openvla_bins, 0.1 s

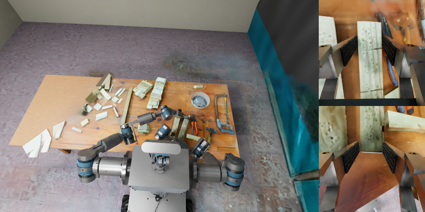R 161 290 1402, 47 24 85, 86 10 -50, 44. L 242 113 1507, 59 27 76, 79 1 -61, 46. Camera 1385, 1 -51 -86

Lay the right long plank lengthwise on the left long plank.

128 127 128 128 128 128 0 128 128 128 128 128 128 0
